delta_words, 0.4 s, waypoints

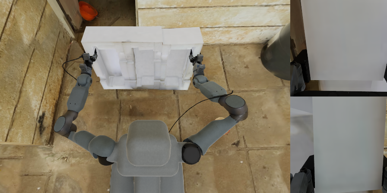R 395 1033 793, 1 7 100, 100 0 -1, 55. L -440 1027 802, 1 7 100, 100 0 -1, 69. Camera 1568, 0 93 36, 100 0 0

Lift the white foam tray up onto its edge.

R left 2 up 8 away 12 tipaway 8 close 40 L left 6 up 4 away 8 tipaway 8 ccw 1 close 41
